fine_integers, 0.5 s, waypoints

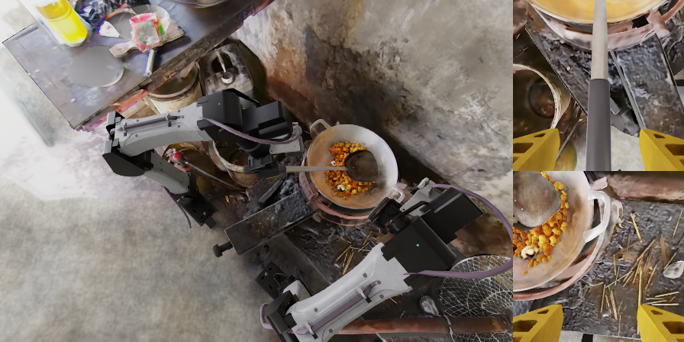R 272 -271 311, 49 0 -87, 3 -100 1, 48. L 210 41 266, 31 -27 -91, -66 -75 0, 53. Camera -30 -124 907, 27 25 -93, 68 -73 0
27154,-27056,31082,30323,517,7965,4843,21043,4135,26612,27445,-10349,5914,5277

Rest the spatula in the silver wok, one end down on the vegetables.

27158,-27047,31085,30325,521,7970,4860,20593,4576,29170,26802,-10112,7304,5412
